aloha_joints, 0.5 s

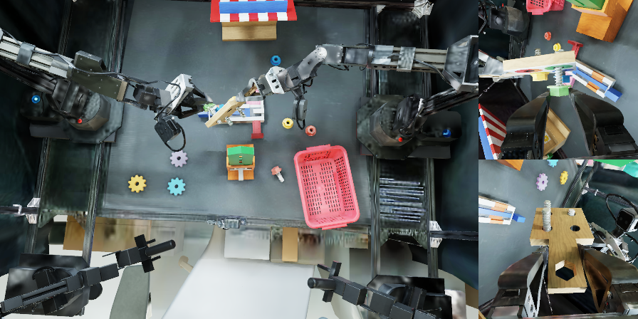R joints -13 -10 30 -119 -33 -5, -4 -12 238, -31 78 -55, -49 36 79, 38. L joints -11 -23 43 32 23 32, -20 84 210, 6 -77 -63, -35 57 -74, 24. Camera -311 -21 1048, 18 1 -98, 6 -100 0
[-0.188, -0.398, 0.746, 0.558, 0.406, 0.563, 0.41, -0.224, -0.170, 0.519, -2.079, -0.570, -0.079, 0.64]

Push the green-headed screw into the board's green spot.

[-0.246, -0.349, 0.705, 0.683, 0.433, 0.398, 0.21, -0.224, -0.170, 0.519, -2.083, -0.574, -0.079, 0.34]
